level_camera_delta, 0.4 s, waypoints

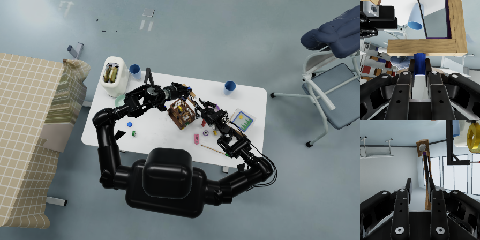R 93 1182 453, -53 23 82, -85 -8 -52, 28. L 40 1108 496, 72 56 41, -59 19 79, 17. Camera 1444, -1 96 28, 100 1 0

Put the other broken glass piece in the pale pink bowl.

R484503503511489493501 L500500500500500500486
